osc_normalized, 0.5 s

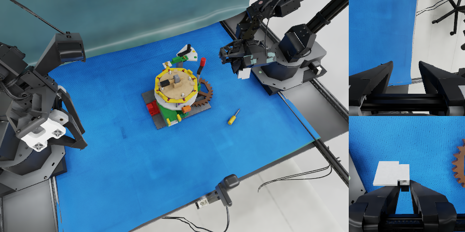R 17 -274 93, -13 -3 -99, 21 98 -5, 11. L -143 237 301, -39 -31 -86, -89 -10 44, 37. Camera -331 135 646, 42 -20 -89, -39 -92 2

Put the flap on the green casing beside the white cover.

[0.082, 0.005, 0.191, -0.128, -0.186, -0.273, 1.00, 0.084, -0.419, -0.008, 0.114, 0.297, -0.052, -0.19]
